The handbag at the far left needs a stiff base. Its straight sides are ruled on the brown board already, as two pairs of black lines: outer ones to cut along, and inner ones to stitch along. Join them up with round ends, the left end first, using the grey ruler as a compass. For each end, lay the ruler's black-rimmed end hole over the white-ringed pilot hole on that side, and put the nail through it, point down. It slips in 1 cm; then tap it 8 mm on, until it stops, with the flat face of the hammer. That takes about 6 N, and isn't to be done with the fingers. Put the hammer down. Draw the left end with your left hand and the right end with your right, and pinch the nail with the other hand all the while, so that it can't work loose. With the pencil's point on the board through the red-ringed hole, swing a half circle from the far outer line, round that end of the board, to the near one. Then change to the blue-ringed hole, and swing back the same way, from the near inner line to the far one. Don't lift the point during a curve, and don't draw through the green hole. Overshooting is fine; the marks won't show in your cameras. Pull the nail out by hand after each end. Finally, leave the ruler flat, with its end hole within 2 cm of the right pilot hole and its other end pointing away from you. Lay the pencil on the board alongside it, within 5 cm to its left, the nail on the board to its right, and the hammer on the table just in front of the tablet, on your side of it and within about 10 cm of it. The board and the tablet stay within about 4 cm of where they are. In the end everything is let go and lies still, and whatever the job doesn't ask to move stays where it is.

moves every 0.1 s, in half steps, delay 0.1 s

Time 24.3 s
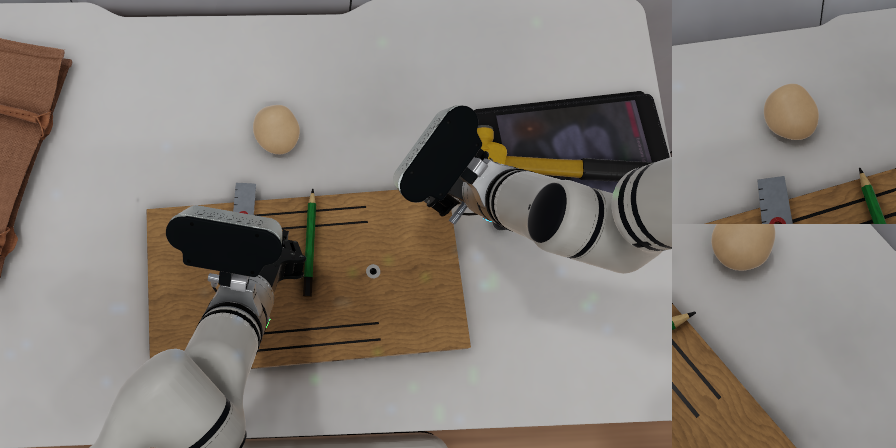C575 R548696321491591540547468582043e564572278 L495695299508580560600496491019e439637221

R617486514469460442500 L545492532505490509500e538460619
R596490507466462448500 L522494517503498504500
R583498498463464455500 L507494509
R565504494472476468500 Le494484530
R541506493480486481500 Le494480536
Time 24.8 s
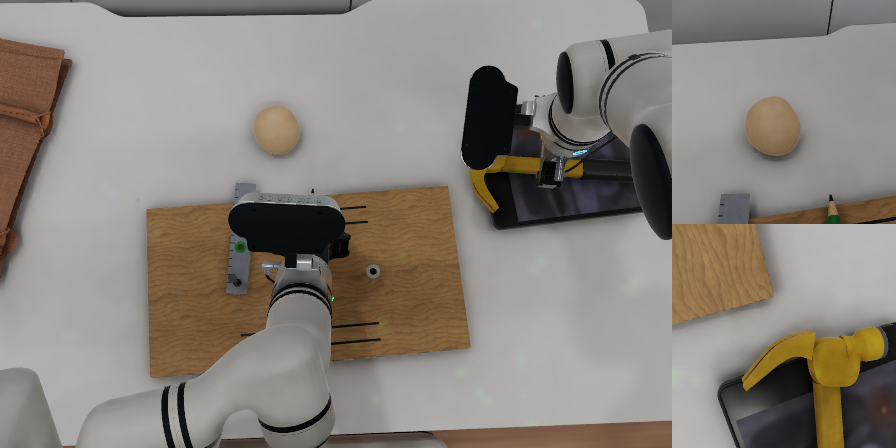C575 R576693324524596515508482598043e551572277 L501695303504579561600499496019e446632240

R519506494491494491500e514520502 L497498506
R508504499
R506500499
R506498501
hold
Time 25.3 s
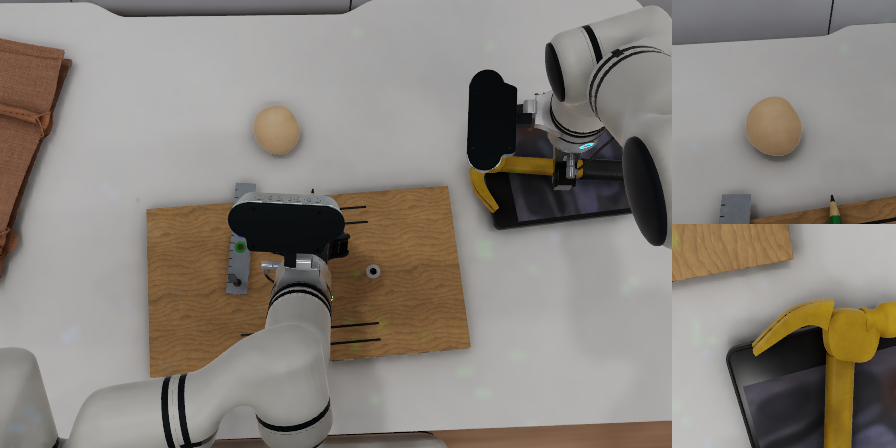C575 R578694323527595512505486599043e552576277 L501695303504579562600500495019e445631243

hold
hold
hold
hold
R502510502 L499508506
R506520503 L501516512
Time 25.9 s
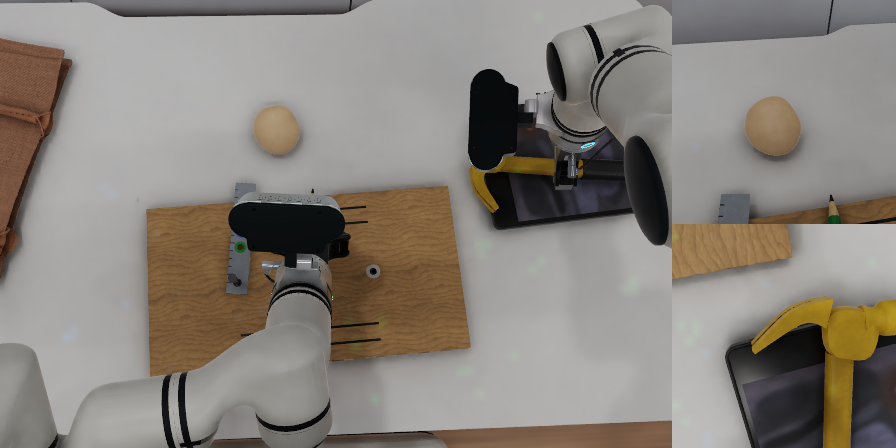C575 R579695324527595513505485599043e553579277 L501696304503578562600500495019e445630245

R508532503 L502526520
R512540503498502500500 L501534526e507482529
R510538501 L503532523e508478533
R508534497 L499520526
R506528499 L502516518
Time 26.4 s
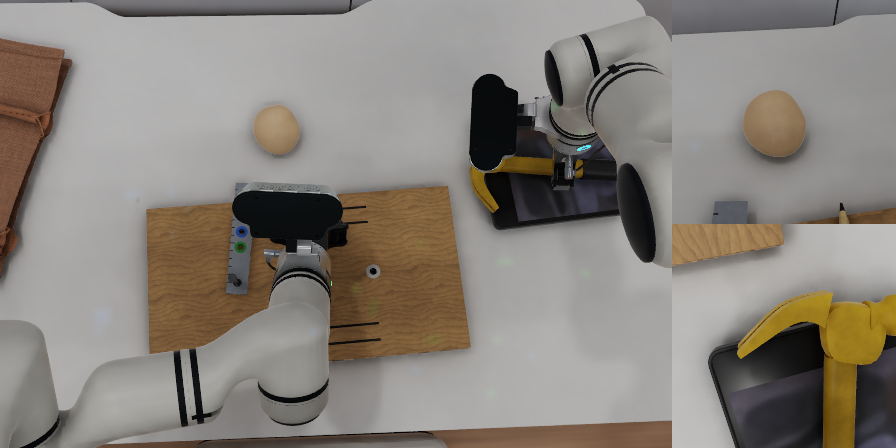C575 R581703325527595512506486599043e556588277 L501703310503578562600500495019e446627249

R506526499 L501514512
R506522497 L505512507e510484519
R504518497 L505510507e509482523
R502510498 L503502508
R500506498 L500500504
